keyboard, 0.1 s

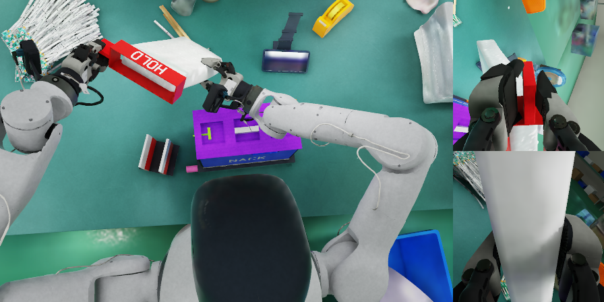R -68 922 369, -85 0 53, 43 -58 69, 44. L -278 753 349, 27 52 81, 29 -85 45, 11. Camera 1279, 0 99 16, 100 0 0

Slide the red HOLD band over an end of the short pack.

R> w1 x18 L> d1 f2 w2 k3 j2 x11
